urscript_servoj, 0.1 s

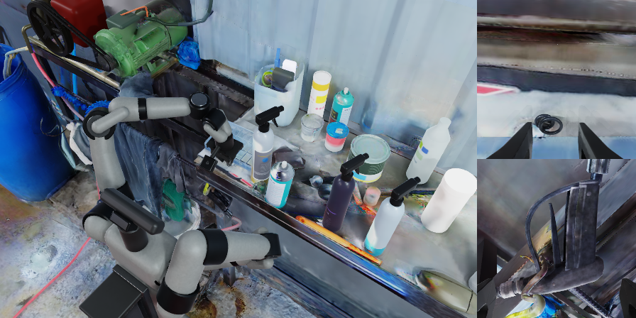R joints -56 15 -123 -109 -133 -11 -99, 298 48 -274, 96 19 -19, -26 64 -72, 75. L joints 24 156 82 -105 46 -41 -79, 407 30 22, 11 1 -99, -5 100 1, 27. Camera -299 -523 1053, 54 38 -75, 58 -81 0
servoj([-0.9793, 0.2692, -2.1480, -1.9086, -2.3217, -0.1920, -1.7353]) # right
rq_move(41) # right
servoj([0.4213, 2.7242, 1.4268, -1.8368, 0.8020, -0.7207, -1.3761]) # left
rq_move(178) # left

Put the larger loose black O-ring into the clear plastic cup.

rq_move(40) # right
servoj([0.4401, 2.7223, 1.4295, -1.8588, 0.7759, -0.6998, -1.3463]) # left
rq_move(176) # left
